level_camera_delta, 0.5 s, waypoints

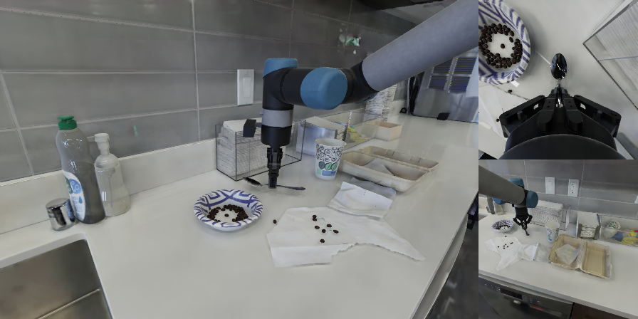R 94 283 574, 0 100 0, 13 0 99, 7. Camera 322, 0 36 93, 100 -1 0

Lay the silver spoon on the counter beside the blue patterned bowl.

R476508474500523500493
